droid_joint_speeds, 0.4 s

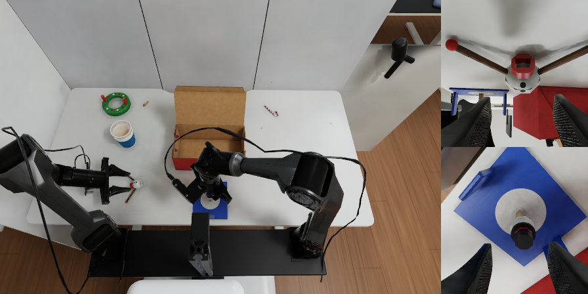R joints 64 105 -66 -2 57 -71, 146 -7 97, 0 -1 -100, 72 70 -1, 46. L joints 44 112 -32 -49 61 -16, 195 290 54, 15 -77 -62, 98 20 -2, 51. Camera -143 -25 933, 48 -2 -88, -1 -100 1

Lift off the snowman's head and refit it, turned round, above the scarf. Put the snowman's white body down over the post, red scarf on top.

[0.00, 0.07, 0.05, 0.01, -0.12, 0.00, 0.54, -0.12, 0.03, 0.07, -0.16, -0.12, 0.09, 0.50]
